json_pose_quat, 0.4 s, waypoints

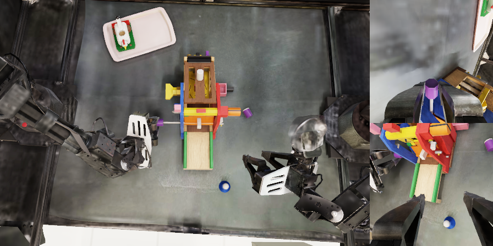R -124 -131 197, 56 47 -68, 24 -88 -41, 46. L -23 124 55, 68 -22 -70, 72 4 69, 19. Camera -225 26 863, 25 2 -97, 5 -100 0
{"right": {"position": [-0.124, -0.131, 0.197], "rotation": [0.240, -0.916, -0.047, -0.317], "gripper": 0.046}, "left": {"position": [-0.023, 0.124, 0.055], "rotation": [0.342, 0.669, 0.634, 0.186], "gripper": 0.019}}

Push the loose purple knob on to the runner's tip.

{"right": {"position": [-0.085, -0.133, 0.141], "rotation": [0.197, -0.905, -0.114, -0.359]}, "left": {"position": [-0.023, 0.115, 0.055], "rotation": [0.340, 0.669, 0.634, 0.185], "gripper": 0.000}}
